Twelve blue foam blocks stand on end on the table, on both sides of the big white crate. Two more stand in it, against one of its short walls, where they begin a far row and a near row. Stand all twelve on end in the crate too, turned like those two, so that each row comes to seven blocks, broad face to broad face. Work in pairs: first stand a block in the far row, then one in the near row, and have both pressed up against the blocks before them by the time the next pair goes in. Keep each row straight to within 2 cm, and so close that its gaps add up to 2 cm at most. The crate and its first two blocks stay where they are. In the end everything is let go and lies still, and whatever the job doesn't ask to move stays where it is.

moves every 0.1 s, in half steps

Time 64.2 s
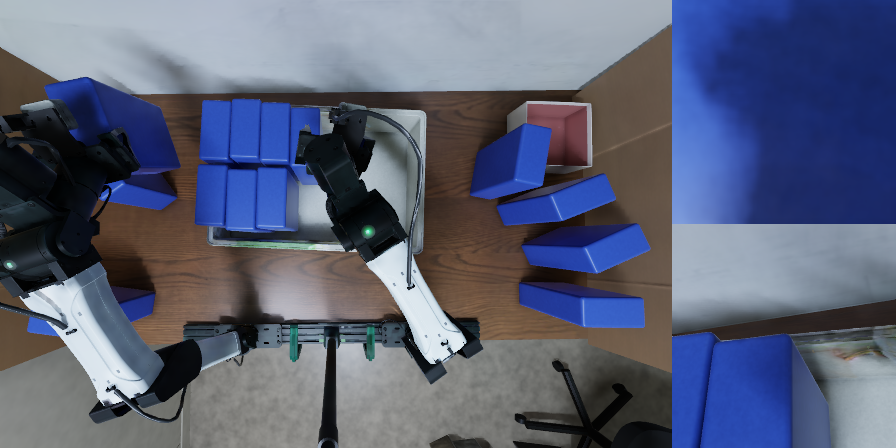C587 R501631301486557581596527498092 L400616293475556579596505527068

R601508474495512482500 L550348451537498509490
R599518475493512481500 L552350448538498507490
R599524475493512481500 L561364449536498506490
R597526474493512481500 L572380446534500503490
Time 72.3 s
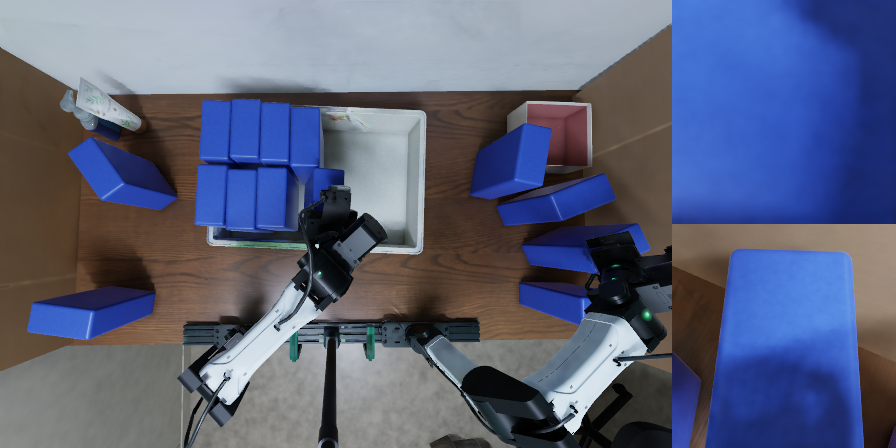C587 R662651239569566531541500409092 L496658267485574565598521499067

R508542503 L473522505497500498490
R507572504497502505500 L459538505493500500490
R502596501495502508500 L458548502492500502490
R501602498494502510500 L464552501491502504490
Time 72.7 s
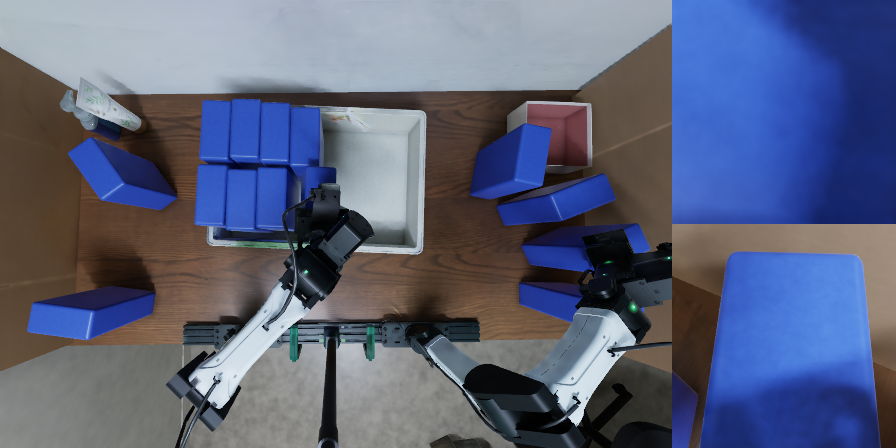C587 R664657241570564532541500409092 L492660269487574566598517500067

R498590496495502508500 L475548498492502505490
R496578495497502508500 L481546497492502505490
R493564493497502508500 L486540496493502503490
R493556493497502508500 L489536495493502503490
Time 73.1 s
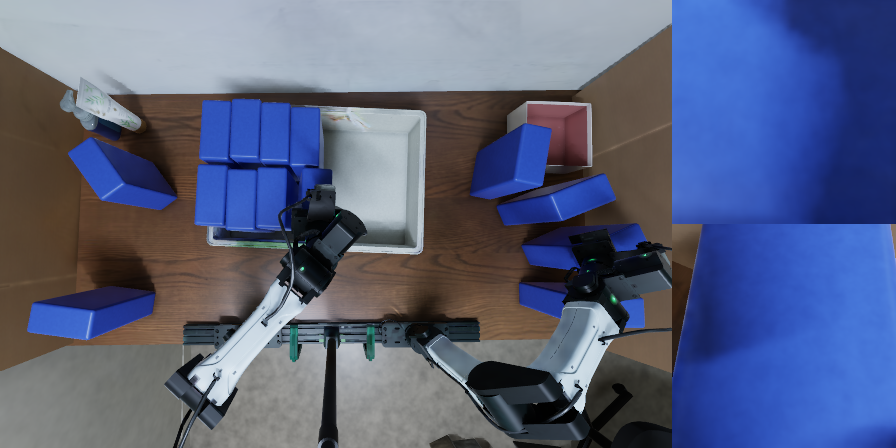C587 R665666241570565531541500409092 L490665269486575565598518500067

R492542495498502506488 L494528494493502503490
R492534495498502506488 L500522496493502503490
R493522493498502506469 L500520496493502503490
R494512494498502506474 L500520496493502503490
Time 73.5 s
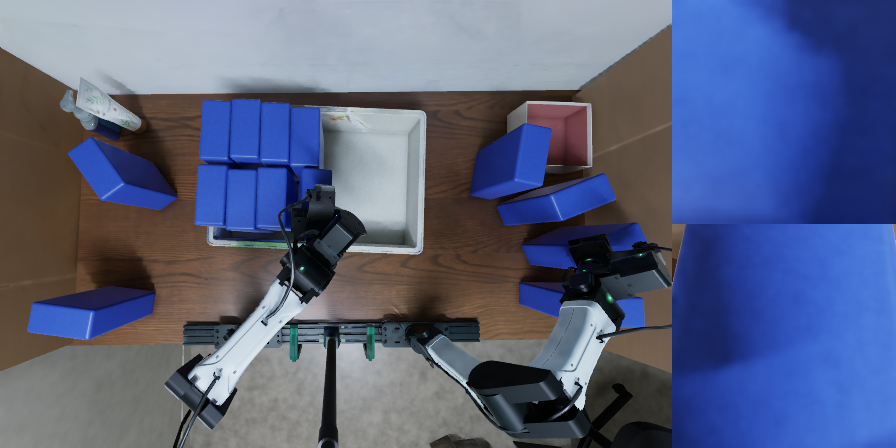C587 R665667241570565531541500409069 L490665269487575565598518500067

R493510496498502506486 L500520496493502503490
R493506496498502506489 L500520496493502503490
R493490496498502506489 L500520496493502503490
R493474496498502503489 L499520497493502503490
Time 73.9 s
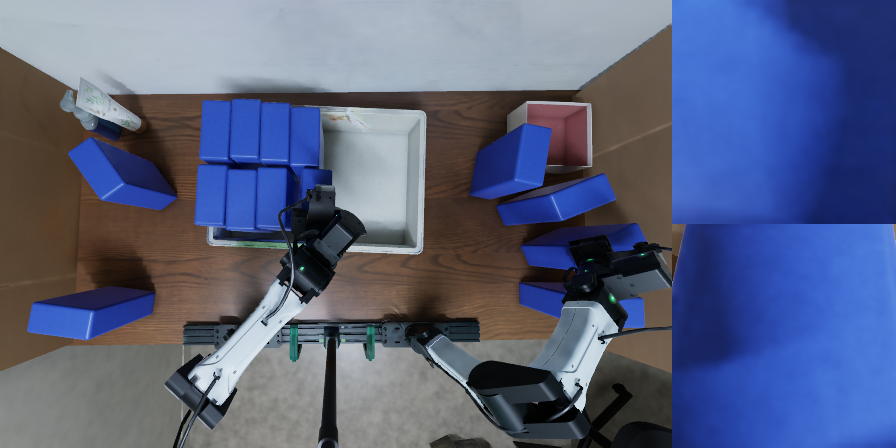C587 R664667240569566530540499409068 L490665269487575565598518499067

R491448499 L499518497
R490422501502500497490 L498518499
R487398501505500492490 L498514499496500502514
R485378505510500485490 L497512501498498503511
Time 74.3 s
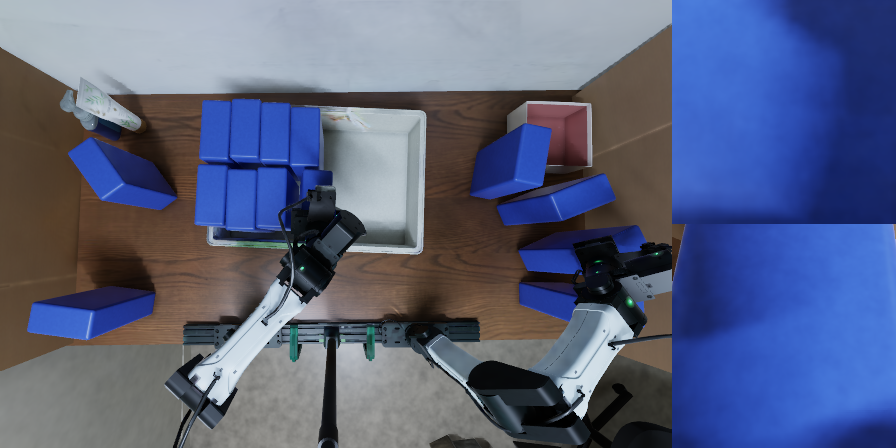C587 R662663239565571527540498408068 L490666268487576564598518498071

R476366501510498480490 L497508501498498503507
R468358499513498480490 L497504501
R463358495513498480490 L497490501
R461362494511498479490 L501478503
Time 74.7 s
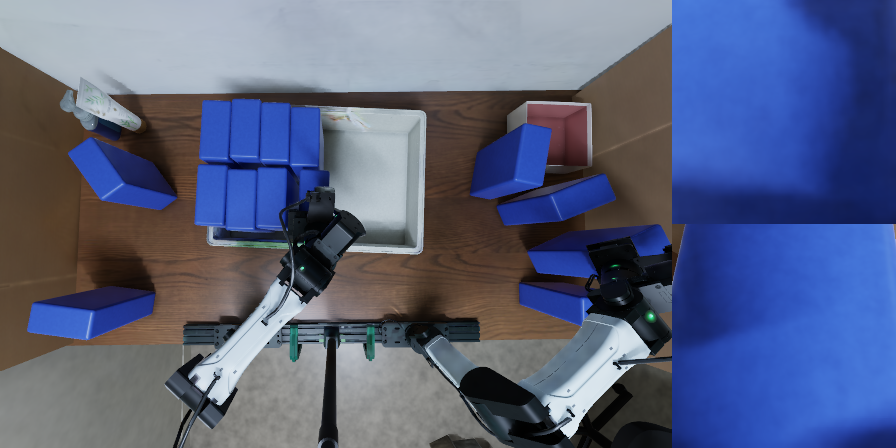C587 R658648238567568529541498409068 L489666267485577562598520498078

R447358490511496479490 L505448508
R436350485511496479490 L508424510
R426342482514494478490 L507404511506500494500
R422338481516494475490 L506394513507500493500
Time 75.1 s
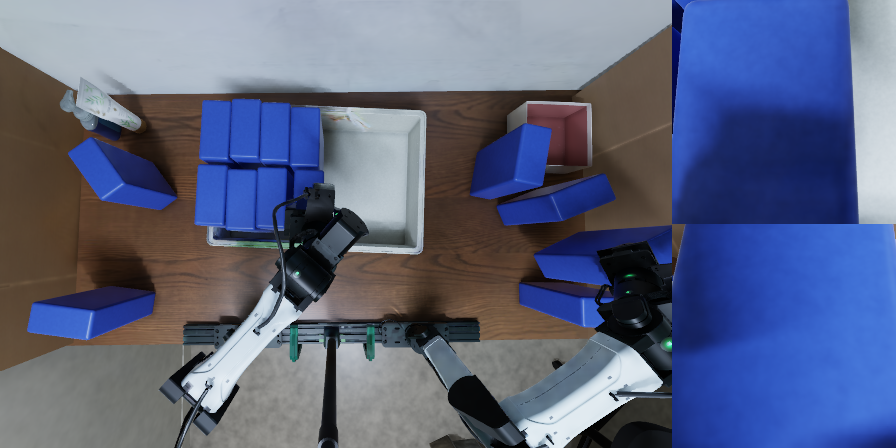C587 R650634237569566531544497410068 L489657267485577562598521498078

R413346480516492475490 L469402518507496493507
R409356480515490476490 L437414524507492493507
R411378484515488481490 L414444524503488492512
R418394488515488484490 L416452518504490490509
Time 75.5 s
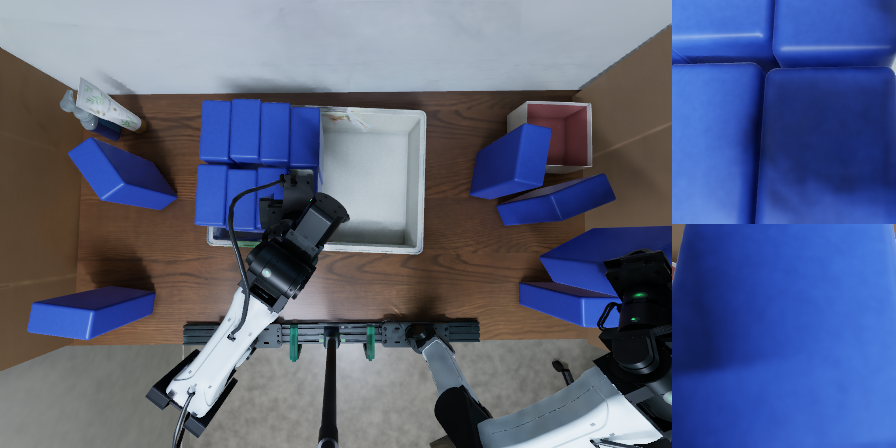C587 R635613235571558540550497414068 L478645271481576562598520505091

R423410491513488487490 L423456510505494489500
R420426499513486491490 L423462506504494490500
R415436503513484491490 L423474506504494490500
R411442505513484494490 L425486507503492492500
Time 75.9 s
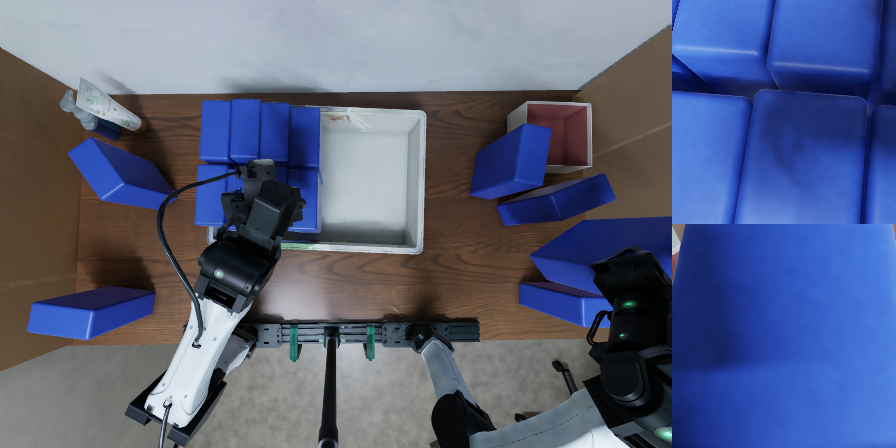C587 R622606237567557548559497419068 L463640274479576562598516512092

R411452510514482497490 L423494506502492494500
R413462514513482499490 L423496506502492494500
R417472516511482502490 L423496506502492494500
R419482520510482504490 L424496504503494492500
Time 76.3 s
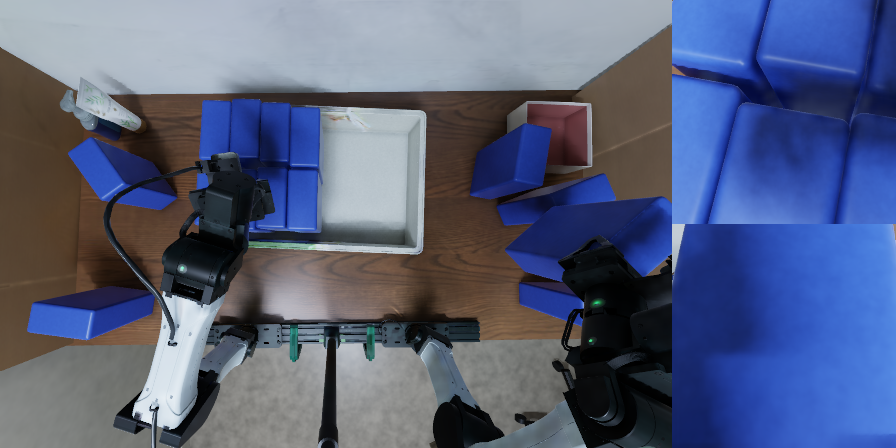C587 R607605243559558557570499429068 L448641276475576560597515521092

R422486522511482505490 L424496504503494492500
R424490523508482505490 L425496502504494493500
R427498525507482507490 L426496505504492493500
R429504531505482508490 L427498503504492493500
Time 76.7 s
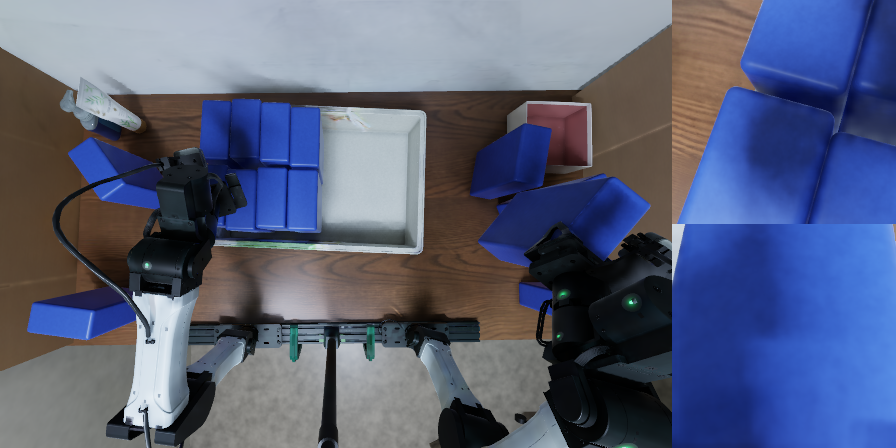C587 R594606249548559565579502439068 L434641278472576559595513529092

R433508535505482508490 L427500506506492494500
R434516541502482508490 L429502504507494493500
R437524548500484507490 L427500503507494493500
R437528550500484507490 L428498502506494494500
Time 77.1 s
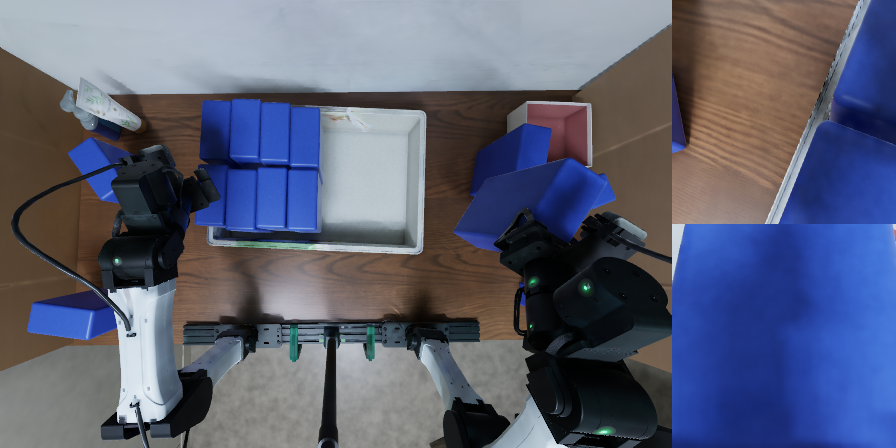C587 R582608256537560571586505450068 L419642279468575558592511537092

R437534550497484508490 L429498504508494495500
R437534550497484508490 L429504507508494495500
R437532550497484508490 L429510507506494494500
R435534551499484509490 L428514509506494494500
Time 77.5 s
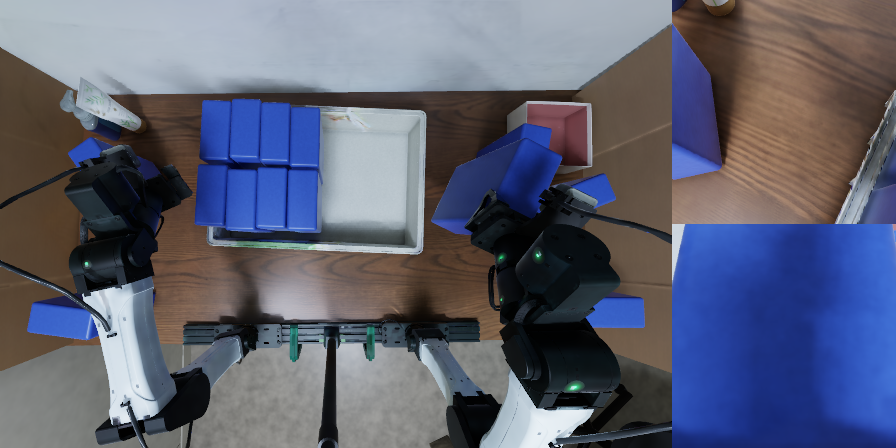C587 R572612265528562573591507459068 L404641280464572560589508544092

R433536550499482509490 L427520511506494494500
R431538549497482508490 L428528513503496495500
R430540548497482508490 L429532512502496494500
R427542551497482508490 L428532513503496495500
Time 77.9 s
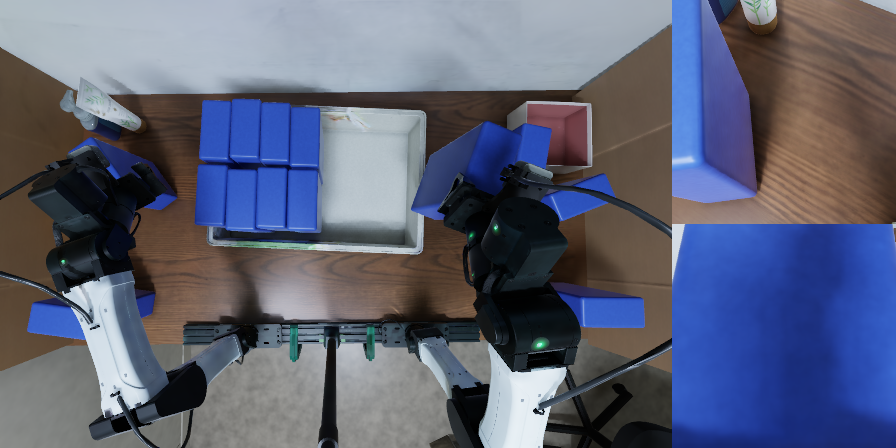C587 R562617273520563575594509468068 L390643281459569559586507551092

R430542548497482508490 L428530513503496495500
R428544547496482510490 L426532512504494493500
R428544547496482510490 L426532512506496494500
R427544544497482508490 L427526515508496495500
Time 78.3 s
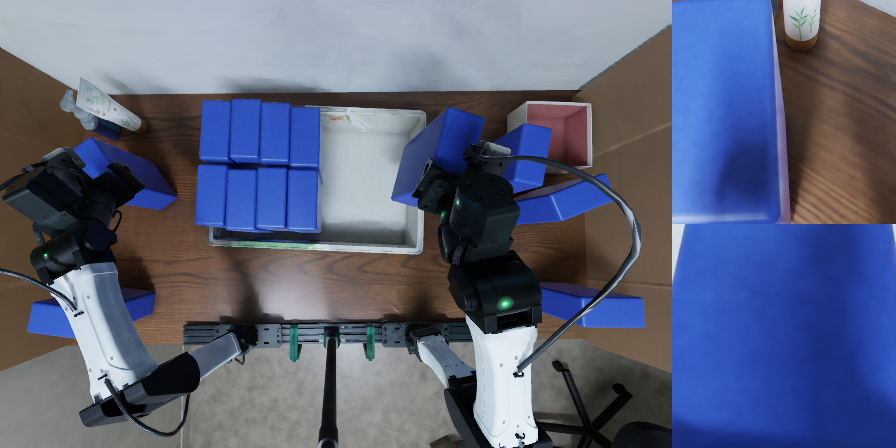C587 R553622281513564576596510475068 L377646281456568558583505556092

R427548544497482508490 L438524513507496497500
R427550541497484508490 L448526515505498496500
R429550540497484508490 L453520515507500497500
R429554540496484507490 L466514512507500497500
